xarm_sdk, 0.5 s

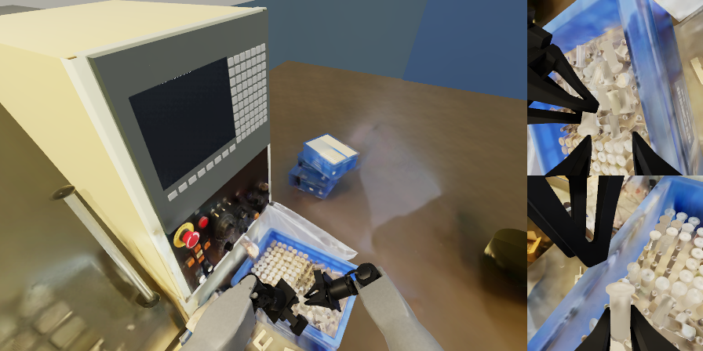R 528 -60 202, -5 83 -55, 100 2 -6, 15. L 501 -11 230, 18 -55 -82, -57 62 -54, 32. Base. Camera 155 61 1049, 76 1 -65, -1 -100 -3
right.set_servo_cartesian([528.2, -59.9, 201.5, -174.0, -56.4, 86.0])
right.set_gripper_position(142)
left.set_servo_cartesian([501.1, -10.7, 230.4, -146.8, -11.7, -144.9])
left.set_gripper_position(300)
base.move(0.0, 0.0, 0.0)

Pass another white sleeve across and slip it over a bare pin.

right.set_servo_cartesian([521.0, -69.0, 197.7, -173.3, -59.0, 86.6])
right.set_gripper_position(90)
left.set_servo_cartesian([512.2, -27.1, 228.0, -146.7, -11.7, -144.9])
left.set_gripper_position(306)
